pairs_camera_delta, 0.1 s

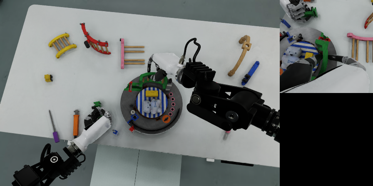R 30 -66 736, -62 33 71, -15 -94 31, 8, tips -25 139 199, -32 167 213, -39 127 163, -60 130 156, -82 134 150. L -158 69 819, -14 -58 81, 98 -20 3, 15, tips 28 118 189, 30 170 199, 37 127 148, 58 132 142, 80 136 135. Camera 773, -1 -29 -96

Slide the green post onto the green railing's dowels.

R: position x=+0 y=+0 z=+0 rotation rx=+0.0 ry=-0.1 rz=+0.0 grip=-8 index index_x=+0 index_y=+0 index_z=+0 middle middle_x=+0 middle_y=+0 middle_z=+0 | L: position x=+0 y=-3 z=-8 rotation rx=+0.3 ry=-0.3 rz=+0.6 grip=-15 thumb thumb_x=+0 thumb_y=+0 thumb_z=+0 middle middle_x=+0 middle_y=+0 middle_z=+0
